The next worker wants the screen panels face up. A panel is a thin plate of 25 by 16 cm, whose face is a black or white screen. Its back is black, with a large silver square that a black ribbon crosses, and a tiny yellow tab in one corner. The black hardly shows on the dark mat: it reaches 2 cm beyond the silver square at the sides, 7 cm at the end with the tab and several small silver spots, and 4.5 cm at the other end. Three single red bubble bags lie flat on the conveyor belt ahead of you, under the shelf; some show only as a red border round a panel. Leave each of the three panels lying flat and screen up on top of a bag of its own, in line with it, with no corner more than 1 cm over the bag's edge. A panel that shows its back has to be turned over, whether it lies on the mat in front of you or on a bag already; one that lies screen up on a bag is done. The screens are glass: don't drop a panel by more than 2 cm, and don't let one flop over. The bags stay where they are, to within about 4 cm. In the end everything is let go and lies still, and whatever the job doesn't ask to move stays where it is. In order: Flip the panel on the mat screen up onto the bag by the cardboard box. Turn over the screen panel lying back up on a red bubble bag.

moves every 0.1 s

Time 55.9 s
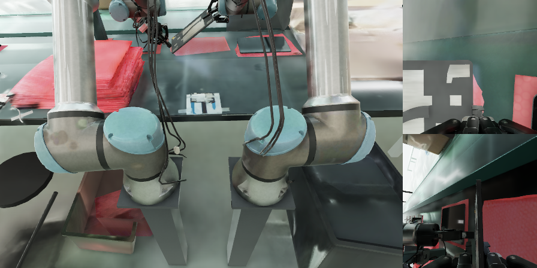C547 R506605535418554518555583504012 L462635534561579503421561495000

R503503500500500499485 L490489500
R502502500500500499493 L490488500
R502501500500500499494 L490488500
R501501500500500499494 L492490501
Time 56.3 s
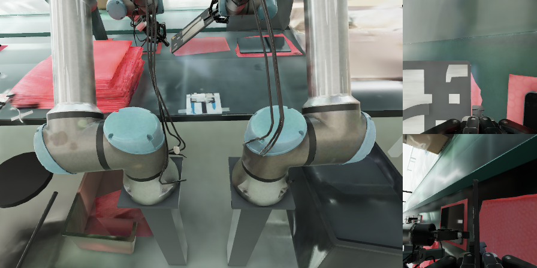C547 R506606535418554518555583504007 L460633533561579503421561495000

R501498500 L493491501
R500495500 L494491501
R500492500 L494491501
R500490500 L494491501
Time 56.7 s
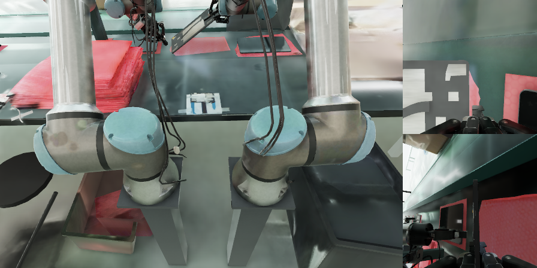C547 R507605534418555518556583504007 L458632533561579503421561495000

R500490500 L495492501
R500490501 L496493501
R500491501 L497493501
R500491501 L498494501
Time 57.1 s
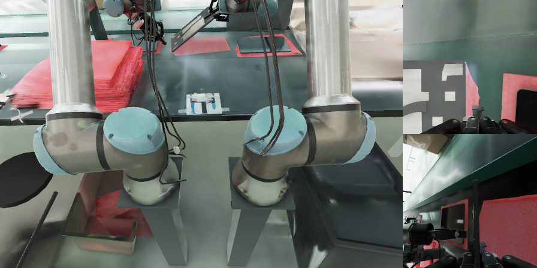C547 R507604535418555518556583504007 L457631533561579503421561495000

R500492500 L498495501
R500492500 L499496500
R499493500 L499496500
R499493500 L499497500
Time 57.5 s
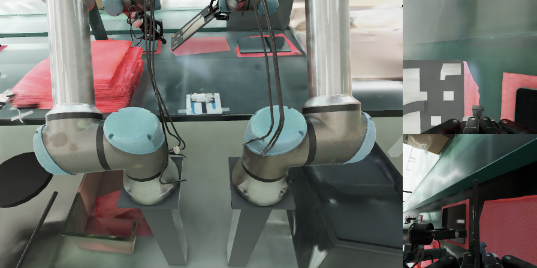C547 R507602535418555518556583504007 L457630533561579504421561495000

R499493500 L499498500
R499493500
R499493500
R500493500 L500500500
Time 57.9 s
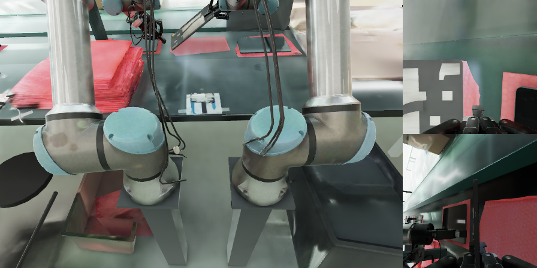C547 R507601534418555518556583504007 L457629534561579504421561496000

R500493500
R499493501 L500500500
R499493501 L499499500
R499494501
